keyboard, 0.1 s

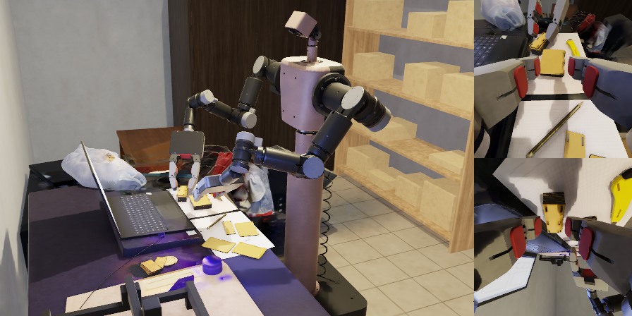R -231 819 1873, -6 71 -71, 100 -1 -9, 55. L -124 792 1736, -32 58 75, 93 4 37, 64. Camera 859, 0 34 94, 100 0 0

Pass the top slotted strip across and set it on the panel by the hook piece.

L> x1
